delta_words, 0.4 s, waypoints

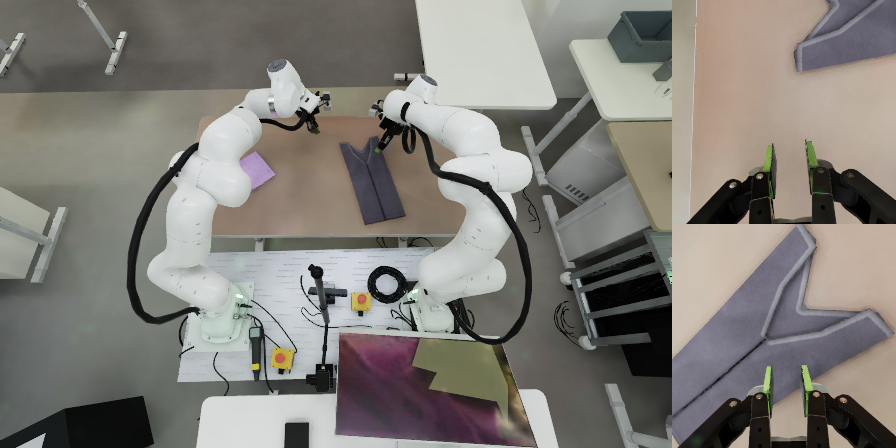R 181 1078 829, -38 92 -10, 38 26 89, 30. L -86 1051 910, 31 95 6, 18 0 -98, 31. Camera 1150, 0 91 41, 100 0 0

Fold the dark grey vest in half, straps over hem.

R right 1 up 1 away 74 tipaway 9 ccw 24 tipleft 3 open 1 L right 64 down 24 near 3 tipaway 1 tipright 3 close 1
